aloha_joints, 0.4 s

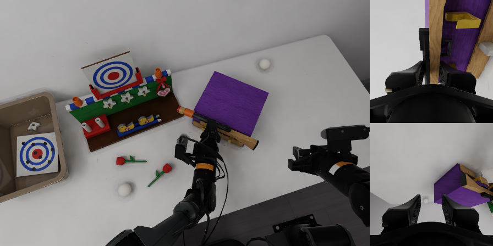R joints -13 42 -30 0 45 0, 199 -341 198, 57 -14 -81, 21 98 -2, 38. L joints -63 133 -77 -48 -54 -62, 359 -157 119, 88 -45 -16, -13 11 -99, 23. Camera 130 -7 767, 37 -11 -92, -30 -96 0
[-1.094, 2.327, -1.338, -0.843, -0.937, -1.078, 0.23, -0.219, 0.728, -0.520, 0.000, 0.789, -0.007, 0.38]

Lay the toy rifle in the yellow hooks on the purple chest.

[-1.101, 2.332, -1.345, -0.829, -0.958, -1.083, 0.00, -0.214, 0.728, -0.520, -0.003, 0.784, -0.004, 0.38]
